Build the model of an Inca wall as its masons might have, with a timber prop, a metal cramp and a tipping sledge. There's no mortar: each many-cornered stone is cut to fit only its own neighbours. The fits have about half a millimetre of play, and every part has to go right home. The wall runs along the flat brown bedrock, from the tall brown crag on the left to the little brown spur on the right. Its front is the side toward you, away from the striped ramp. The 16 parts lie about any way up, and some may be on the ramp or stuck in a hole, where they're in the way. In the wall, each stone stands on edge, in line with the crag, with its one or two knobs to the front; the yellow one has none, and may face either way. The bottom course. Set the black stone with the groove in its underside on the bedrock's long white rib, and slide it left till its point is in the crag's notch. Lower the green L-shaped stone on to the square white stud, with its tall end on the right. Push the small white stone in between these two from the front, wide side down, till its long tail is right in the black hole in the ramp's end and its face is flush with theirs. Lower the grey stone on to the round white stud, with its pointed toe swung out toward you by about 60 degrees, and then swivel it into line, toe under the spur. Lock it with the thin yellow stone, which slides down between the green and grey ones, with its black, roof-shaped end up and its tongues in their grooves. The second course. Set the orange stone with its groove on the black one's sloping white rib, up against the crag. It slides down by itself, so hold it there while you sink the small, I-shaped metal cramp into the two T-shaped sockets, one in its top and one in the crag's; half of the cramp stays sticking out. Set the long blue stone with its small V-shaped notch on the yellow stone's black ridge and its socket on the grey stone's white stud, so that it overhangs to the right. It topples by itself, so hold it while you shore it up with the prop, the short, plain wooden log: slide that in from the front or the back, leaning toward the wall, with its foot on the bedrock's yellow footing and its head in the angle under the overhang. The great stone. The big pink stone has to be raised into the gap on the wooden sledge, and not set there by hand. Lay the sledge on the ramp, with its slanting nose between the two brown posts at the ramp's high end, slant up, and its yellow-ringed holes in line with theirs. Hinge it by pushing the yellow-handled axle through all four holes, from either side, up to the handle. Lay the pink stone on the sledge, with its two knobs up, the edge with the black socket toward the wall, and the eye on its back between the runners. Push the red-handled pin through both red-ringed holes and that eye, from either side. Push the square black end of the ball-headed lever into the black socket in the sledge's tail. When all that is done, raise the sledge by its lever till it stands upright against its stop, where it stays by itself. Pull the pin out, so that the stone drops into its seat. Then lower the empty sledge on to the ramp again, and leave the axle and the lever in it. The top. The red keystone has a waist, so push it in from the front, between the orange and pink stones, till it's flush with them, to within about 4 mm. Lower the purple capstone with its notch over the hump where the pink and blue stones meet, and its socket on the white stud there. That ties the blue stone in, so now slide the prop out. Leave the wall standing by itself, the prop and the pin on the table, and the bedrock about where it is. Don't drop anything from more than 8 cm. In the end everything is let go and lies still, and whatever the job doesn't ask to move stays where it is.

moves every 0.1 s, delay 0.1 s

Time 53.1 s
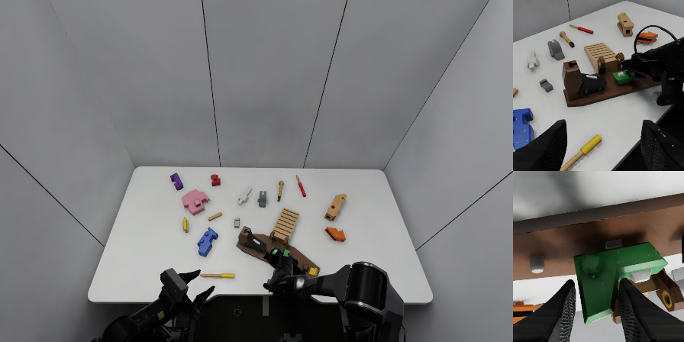C550 R531730344517570570411481541029 L469690310564545563570500429052

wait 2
R500501500
R500502500
R500503500
R500503499
R500503499
R500503499
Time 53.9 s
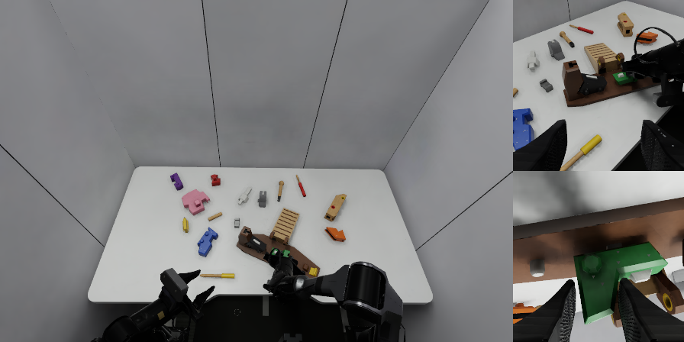C550 R531731344517570570411481541029 L469690310564545563570500429053

R501504499
R500505500
R499506502
R499505502
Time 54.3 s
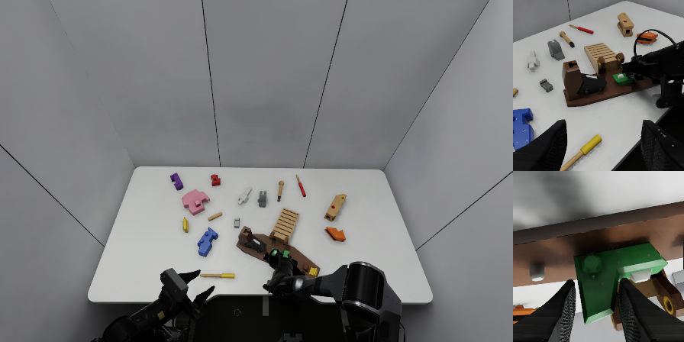C550 R531732344517569570411481541029 L469690310564545563570500429053

R499503501
R499502500
R499502501
R499502501
R499502501
R499502500
R499502500
R499502500
R499502500
R499502500
R499502500
R499502500
R499502500499500500514 L500500500500500501485
